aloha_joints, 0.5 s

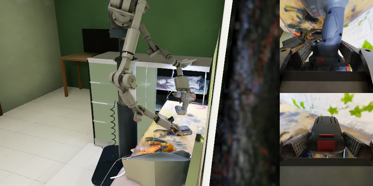R joints -104 88 50 -59 62 -31 -33, 376 -280 59, 80 23 -56, 29 -96 2, 75. L joints 50 107 -38 -53 -60 28 -149, 421 -106 187, 11 -76 -64, 97 23 -11, 63. Torso joints 309. Base. Camera 203 -1498 757, -7 94 -34, 100 7 0
[0.879, 1.875, -0.668, -0.918, -1.047, 0.490, -2.595, 0.78, -1.810, 1.536, 0.871, -1.031, 1.074, -0.540, -0.571, 0.94, 0.309, 0.000, 0.000, 0.000]

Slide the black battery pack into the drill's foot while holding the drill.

[0.879, 1.875, -0.668, -0.918, -1.047, 0.490, -2.595, 0.27, -1.900, 1.508, 0.924, -1.212, 1.150, -0.473, -0.717, 0.43, 0.309, 0.000, 0.000, 0.001]
